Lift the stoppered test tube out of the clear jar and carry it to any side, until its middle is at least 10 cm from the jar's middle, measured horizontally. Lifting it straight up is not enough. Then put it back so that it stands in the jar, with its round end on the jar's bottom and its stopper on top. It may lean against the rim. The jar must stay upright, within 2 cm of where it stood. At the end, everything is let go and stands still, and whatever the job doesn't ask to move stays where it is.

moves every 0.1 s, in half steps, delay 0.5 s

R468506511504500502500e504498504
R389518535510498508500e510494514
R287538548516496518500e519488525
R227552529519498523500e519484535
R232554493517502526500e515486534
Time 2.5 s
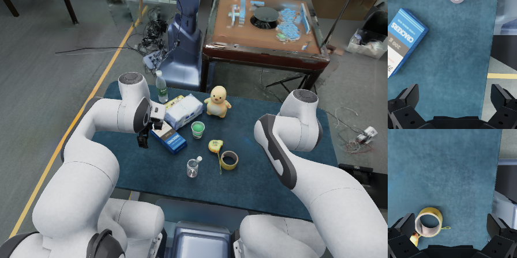C556 R585700357500600498488498401085e571614241 L458698369501600499492499400085e446614252

R285544464511504524500e509490524
R369528466504504516500e504494516
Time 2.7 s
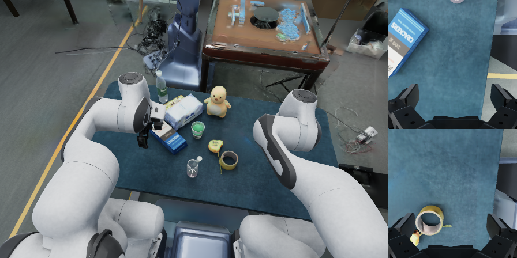C556 R570702361496600503489503401085e573613242 L458698369501600499492499400085e446614252

R454512489500502506500e498496510
R498502504
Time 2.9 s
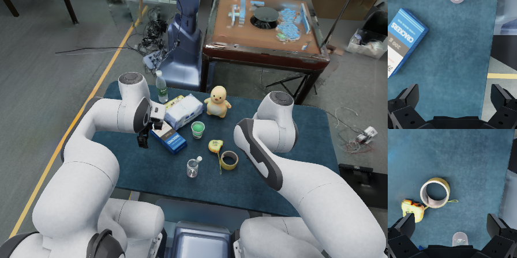C556 R541708363487599509490508401085e575612245 L458698369501600499492499400085e446614252

R504500504
hold
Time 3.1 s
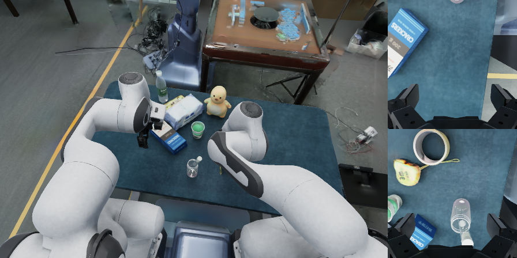C556 R524711359481597512488510401085e575611247 L458698369501600499492499400085e446614252

hold
hold
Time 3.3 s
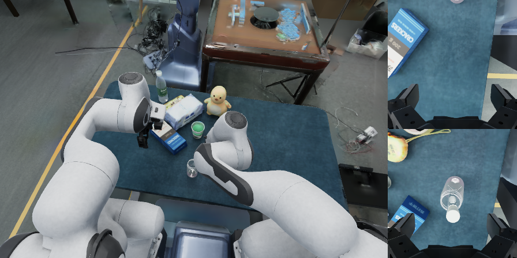C556 R517713357479597513487511401085e576611248 L458698369501600499492499400085e446614252

R486520500500500500483
R476538503500500500483
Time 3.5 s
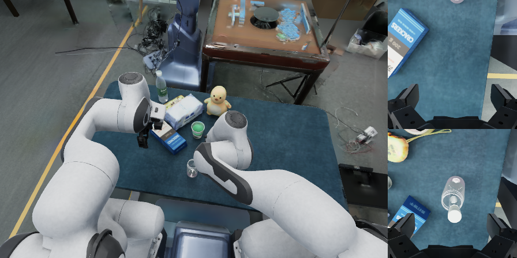C556 R518712358479597513487510401085e575610248 L458698369501600499492499400085e446614252

R470558505500500498471
R476554507500500498480
R484534506500500500488
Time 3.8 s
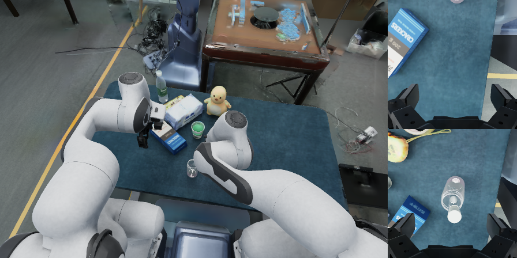C556 R518712358479597513487510401085e575610248 L458698369501600499492499400085e446614252

R488524506500502500485
R492524504500500500488
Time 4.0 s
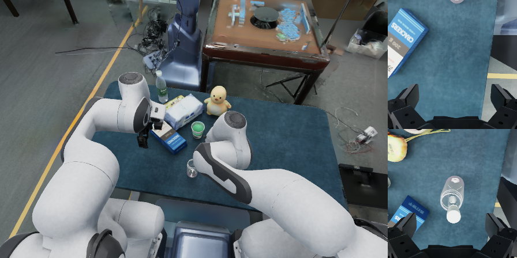C556 R516716357479597512487510401073e574609251 L458698369501600499492499400085e446614252

R490530504500500500491
R494526504
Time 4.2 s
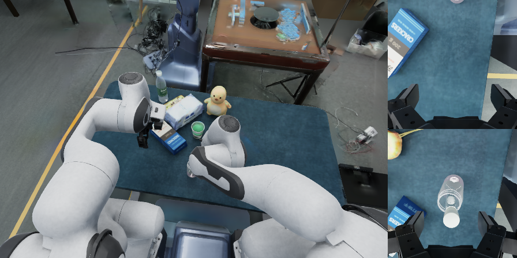C556 R513723358480597512488509401054e572608258 L458698369501600499492499400085e446614252

R494516504
R494512502
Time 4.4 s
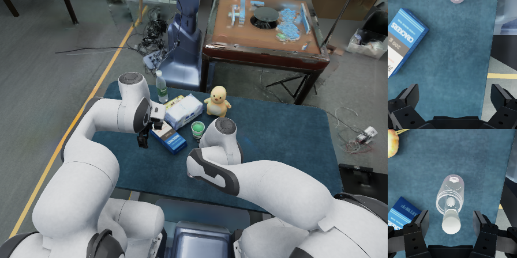C556 R512724358480597512487509401050e571607260 L458698369501600499492499400085e446614252

R494514502
R496516502
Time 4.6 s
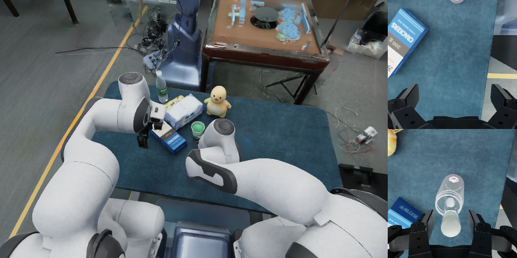C556 R512728359480597511487509401041e570607263 L458698369501600499492499400085e446614252

R496512502
R496508502502500500460
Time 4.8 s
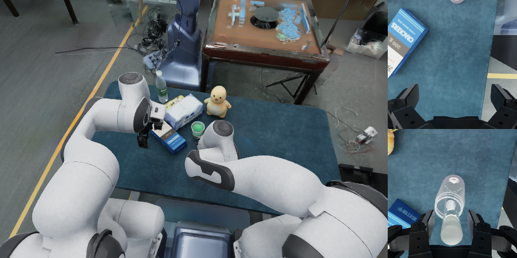C556 R511730359480597511487509401041e569606266 L458698369501600499492499400085e446614252

R496504500502500500460
R498502500500500500463
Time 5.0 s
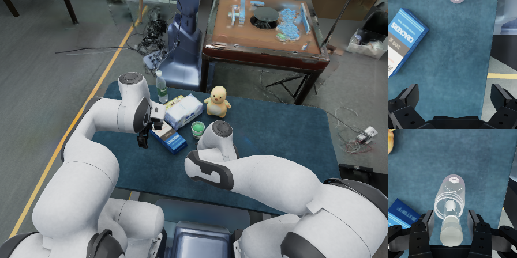C556 R511731359480597511487509401041e569606267 L458698369501600499492499400085e446614252

R500502500500500500471
R500500500500500500479
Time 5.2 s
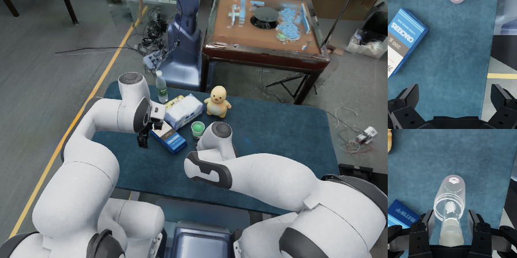C556 R510732359480597512487509401039e568606269 L458698369501600499492499400085e446614252

R500502500500500500480
R500502500500500500480
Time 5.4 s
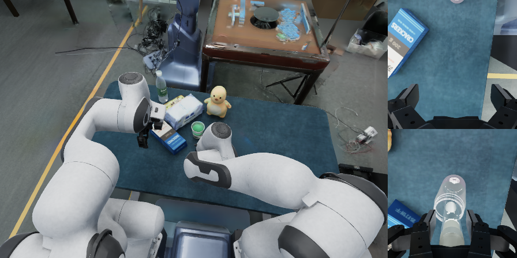C556 R510732359480597512487510401029e568606269 L458698369501600499492499400085e446614252

R504474498
R506446496
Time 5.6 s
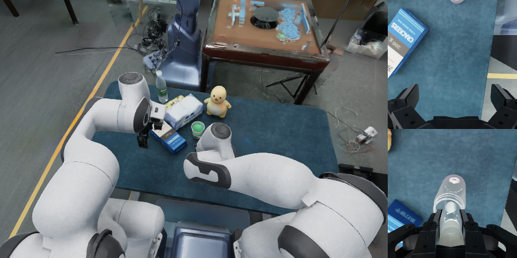C556 R510732359480597512487509401020e568606269 L458698369501600499492499400085e446614252

R512402494
R516382490
R520378489
R520380489
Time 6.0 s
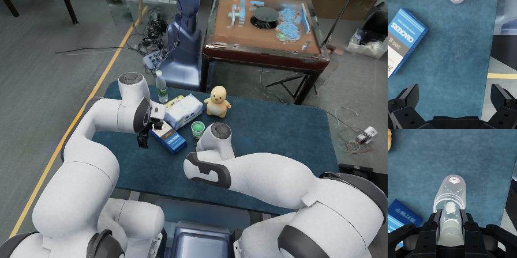C556 R510732359480597512487509401020e569606267 L458698369501600499492499400085e446614252

R514394514
R511402538
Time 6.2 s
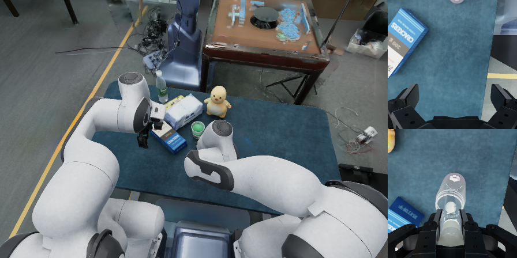C556 R511723359479597512488510401020e571607260 L458698369501600499492499400085e446614252

R510422574
R511434592
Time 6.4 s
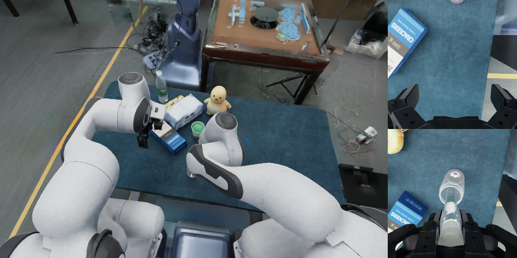C556 R512710358479597512488510401020e574610250 L458698369501600499492499400085e446614252

R511440600
R511436596
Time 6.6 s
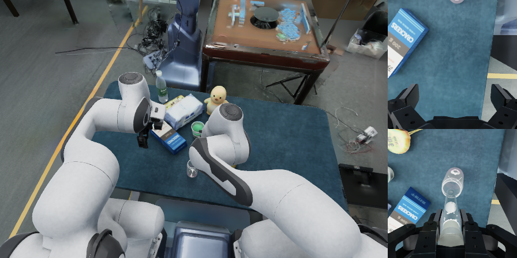C556 R514698358479597512488510401020e575611246 L458698369501600499492499400085e446614252

R511432592
R511432592
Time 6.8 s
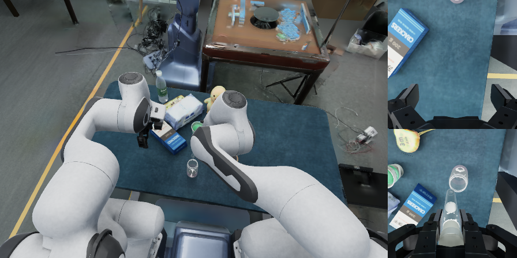C556 R515689367479597512487510401020e574610251 L458698369501600499492499400085e446614252

R506462556
R502486518
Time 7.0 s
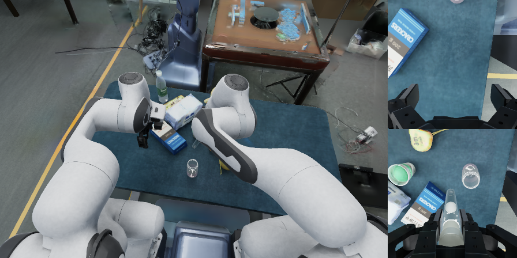C556 R516685375479597512487510401020e572608257 L458698369501600499492499400085e446614252

R500502490
R502496494
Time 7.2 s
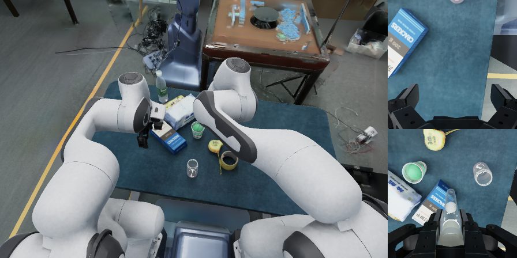C556 R517676387479597512487510401020e571606267 L458698369501600499492499400085e446614252

R504496500
hold
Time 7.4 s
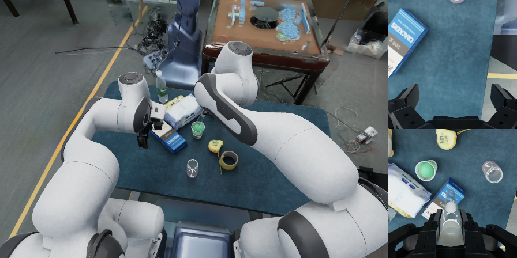C556 R517673393479597511487509401020e570606271 L458698369501600499492499400085e446614252

hold
hold
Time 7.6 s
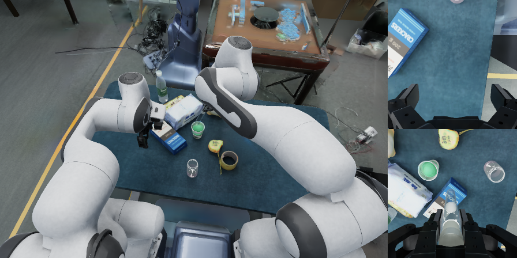C556 R517673392479597511488509401020e570606272 L458698369501600499492499400085e446614252

R494508482e502502484
R478532441e505504454
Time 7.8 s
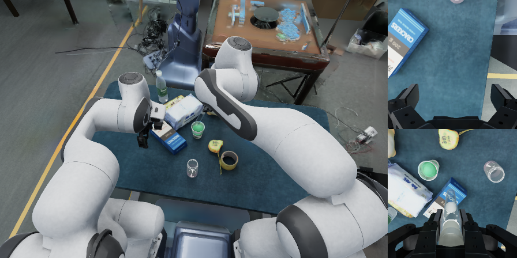C556 R517673392479597512488509401020e570606271 L458698369501600499492499400085e446614252

R467562389498498500490e512510414
R472588359e519520387
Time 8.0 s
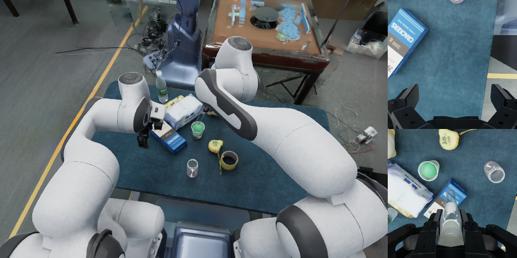C556 R517673392480597512487509401020e570606271 L458698369501600499492499400085e446614252

R492598362502502500490e525528385
R507588390e525530405
R508558432502502500490e518522441
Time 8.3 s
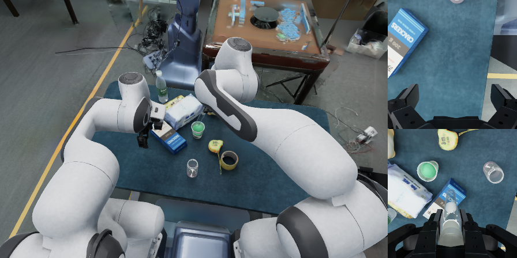C556 R516675388480597511488509401020e571606267 L458698369501600499492499400085e446614252

R503520478e505508480
hold
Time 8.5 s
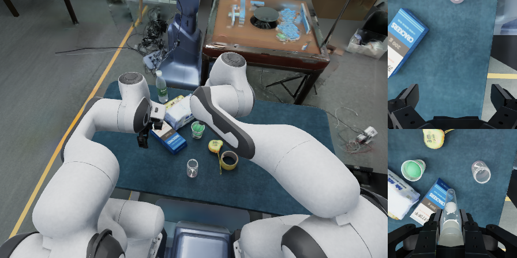C556 R512684373480598510489507401020e572608257 L458698369501600499492499400085e446614252

R498498506
R498500500
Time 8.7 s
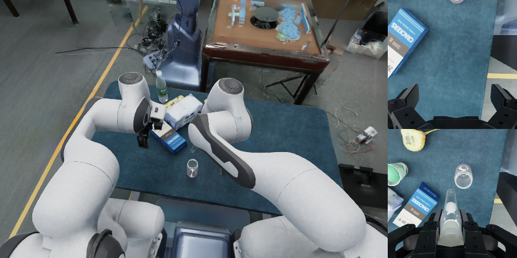C556 R514695358481598511488509401020e575611246 L458698369501600499492499400085e446614252

hold
hold
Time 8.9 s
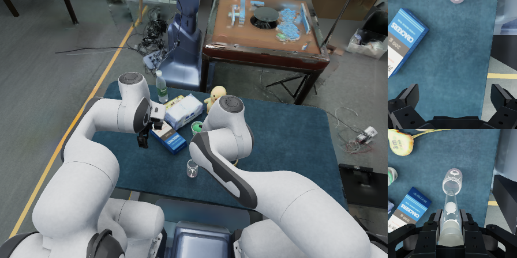C556 R514697357481598511487509401020e576612244 L458698369501600499492499400085e446614252

hold
hold
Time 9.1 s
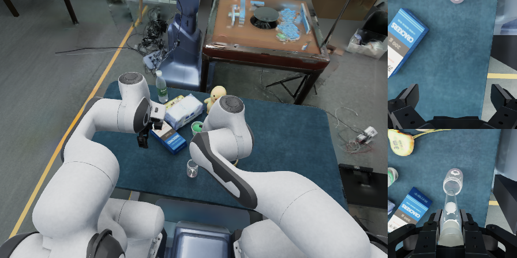C556 R514696357481598511487509401020e576612244 L458698369501600499492499400085e446614252

R496524502
R494548504
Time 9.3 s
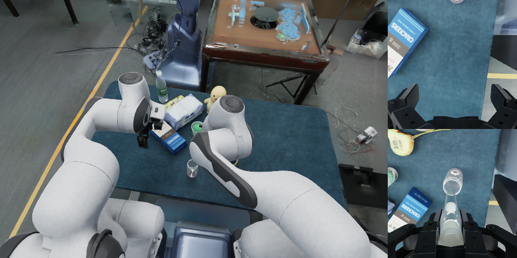C556 R514696357481598511487509401020e576612244 L458698369501600499492499400085e446614252

R492572506
R490574506
R490570506
R492544504
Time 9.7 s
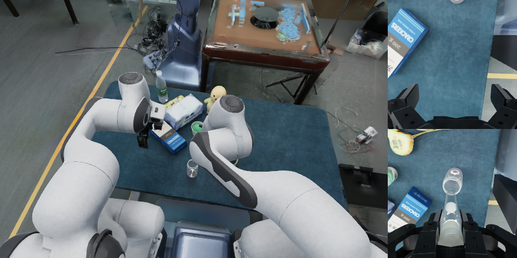C556 R514697357481598511487509401020e575612245 L458698369501600499492499400085e446614252

R494546504
R492548504
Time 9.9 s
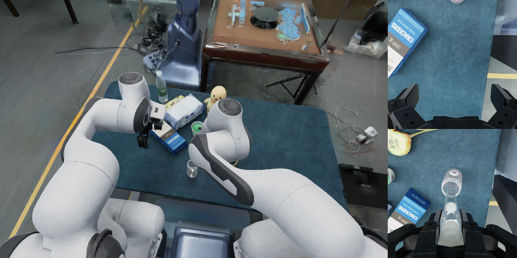C556 R513705358481598511487508401020e574611248 L458698369501600499492499400085e446614252

R492560504
R494548506
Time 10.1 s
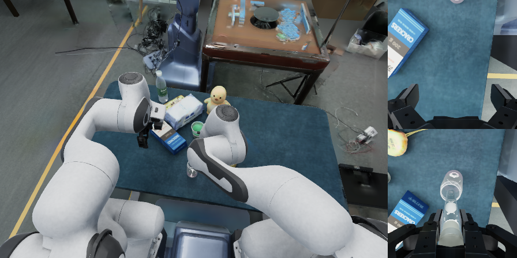C556 R512713358481598511487508401020e573609253 L458698369501600499492499400085e446614252

R496524504
R496520500
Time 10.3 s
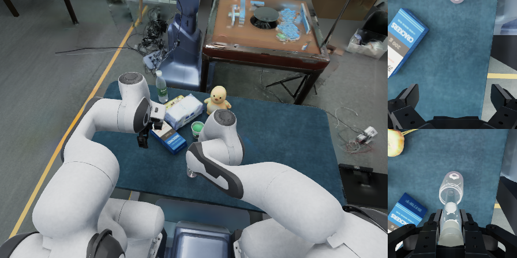C556 R512717358481598511487508401020e572608256 L458698369501600499492499400085e446614252

R496522500
R496522500
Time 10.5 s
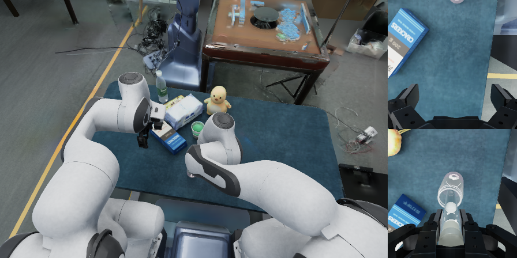C556 R511723359481598511487508401020e570607261 L458698369501600499492499400085e446614252

R498518502
R498514500
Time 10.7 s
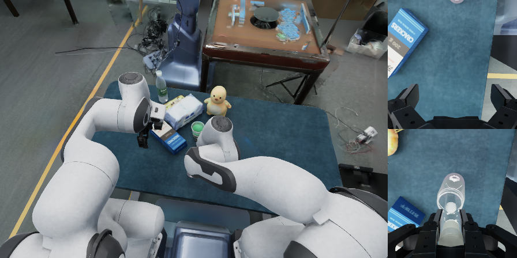C556 R511725359481598511487508401020e570607262 L458698369501600499492499400085e446614252

R496514500
R496514500
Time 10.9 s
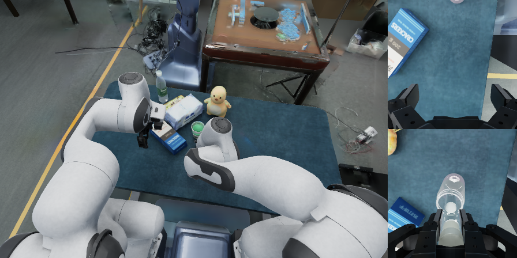C556 R510727359481598511487508401020e569606264 L458698369501600499492499400085e446614252

R498514502
R498510500
